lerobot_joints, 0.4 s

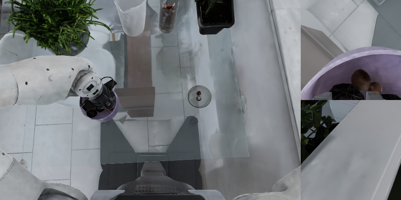R joints -13 -28 61 -45 10 37 80, 563 -500 409, 72 41 -56, 50 -87 1, 80. L joints 138 60 -105 -114 -33 -6 -35, 320 187 97, -11 -11 -99, -72 70 0, 25. Camera 157 12 855, 22 0 -97, 0 -100 0
{"right_j1.pos": -13.0, "right_j2.pos": -28.3, "right_j3.pos": 60.7, "right_j4.pos": -45.3, "right_j5.pos": 9.9, "right_j6.pos": 37.0, "right_j7.pos": 79.5, "right_grip.pos": 100, "left_j1.pos": 138.5, "left_j2.pos": 60.4, "left_j3.pos": -105.4, "left_j4.pos": -113.7, "left_j5.pos": -32.5, "left_j6.pos": -6.0, "left_j7.pos": -34.7, "left_grip.pos": 31}

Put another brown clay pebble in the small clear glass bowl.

{"right_j1.pos": -13.0, "right_j2.pos": -28.3, "right_j3.pos": 60.7, "right_j4.pos": -45.3, "right_j5.pos": 9.9, "right_j6.pos": 37.0, "right_j7.pos": 79.5, "right_grip.pos": 100, "left_j1.pos": 137.6, "left_j2.pos": 59.2, "left_j3.pos": -103.8, "left_j4.pos": -114.2, "left_j5.pos": -30.8, "left_j6.pos": -7.1, "left_j7.pos": -34.5, "left_grip.pos": 31}
